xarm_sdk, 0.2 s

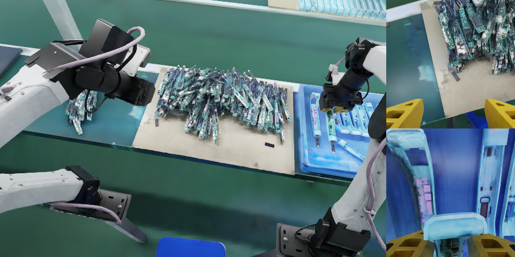R 417 -356 60, 5 -3 -100, 4 -100 3, 27. L 260 214 222, 55 -13 -82, -26 -97 -2, 54. Camera -122 -5 718, 50 10 -86, 18 -98 0
right.set_servo_cartesian([417.0, -356.3, 60.1, 178.0, -2.5, 2.4])
right.set_gripper_position(240)
left.set_servo_cartesian([260.3, 213.8, 221.9, -178.4, -34.6, -15.9])
left.set_gripper_position(491)

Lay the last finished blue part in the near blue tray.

right.set_servo_cartesian([412.7, -359.7, 31.6, 179.6, 0.4, 1.9])
right.set_gripper_position(78)
left.set_servo_cartesian([262.3, 216.2, 224.9, -179.7, -34.4, -15.8])
left.set_gripper_position(498)
